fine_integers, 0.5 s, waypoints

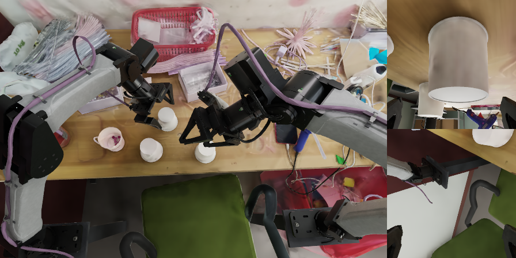R 201 -29 241, -24 76 -61, 12 -60 -79, 88. L 344 59 80, -25 -47 -85, 90 -43 -3, 89. Camera 57 0 707, 35 -4 -94, -6 -100 3
20090,-2868,24127,-22131,-2681,2088,8843,34393,5878,7957,23445,14988,-6996,8915

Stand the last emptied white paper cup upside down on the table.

20092,-2867,24122,-22131,-2685,2087,8960,30965,14022,15037,25374,14752,-2618,8924
